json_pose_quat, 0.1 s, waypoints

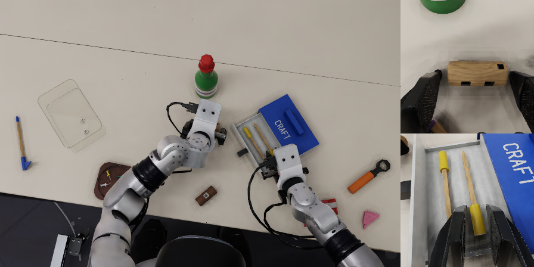R 312 -135 17, 73 36 -58, 45 -90 0, 19. L 356 25 13, 57 -10 -81, -16 -99 1, 65. Camera 88 7 970, 25 3 -97, 14 -99 0
{"right": {"position": [0.312, -0.135, 0.017], "rotation": [0.103, -0.866, -0.204, -0.445], "gripper": 0.019}, "left": {"position": [0.356, 0.025, 0.013], "rotation": [0.031, 0.949, -0.075, 0.305], "gripper": 0.065}}

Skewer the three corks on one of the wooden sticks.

{"right": {"position": [0.310, -0.136, 0.013], "rotation": [0.105, -0.866, -0.209, -0.442], "gripper": 0.000}, "left": {"position": [0.357, 0.025, 0.014], "rotation": [0.028, 0.949, -0.076, 0.306], "gripper": 0.026}}
